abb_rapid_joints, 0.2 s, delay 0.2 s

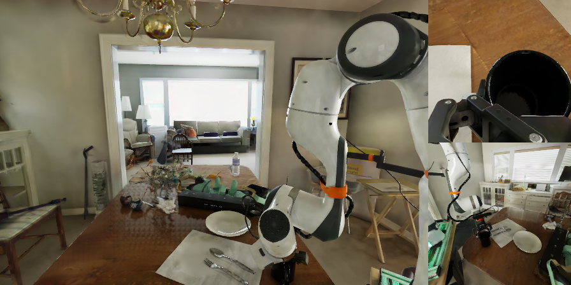R joints 6 17 -7 -154 -91 140 -13, 350 -122 70, 12 -68 -73, -98 -17 1, 88. Camera 159 543 592, 60 -78 -18, -79 -61 1
MoveAbsJ [6.5,17.2,-7.2,-153.8,-90.7,140.2,-13.4], vmax, fine, tool0;
g_MoveTo 87.6;

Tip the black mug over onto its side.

MoveAbsJ [5.6,18.4,-6.4,-152.9,-90.5,140.5,-13.0], vmax, fine, tool0;
g_MoveTo 88.4;
